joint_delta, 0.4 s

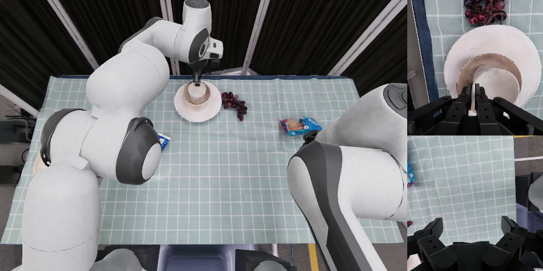R joints 0 -41 0 -154 -1 111 46, 319 -258 304, -3 0 -100, -100 3 3, 85. L joints -11 52 -7 -68 4 113 27, 705 50 94, -11 0 -99, -99 -2 11, 5. Camera 170 -6 873, 36 2 -93, 7 -100 1

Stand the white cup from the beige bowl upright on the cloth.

L502504500500495505505495
